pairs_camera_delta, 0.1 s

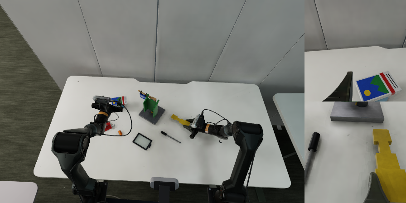R 213 136 1103, -74 -12 66, 52 -72 45, 36. L -229 -12 1003, 12 -62 77, 99 14 -4, 92. Camera 1042, 3 -53 -85

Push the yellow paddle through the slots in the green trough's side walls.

R: position x=-3 y=+2 z=-8 rotation rx=-0.5 ry=-1.0 rz=-0.3 grip=-36 | L: position x=+0 y=+0 z=+0 grip=+1
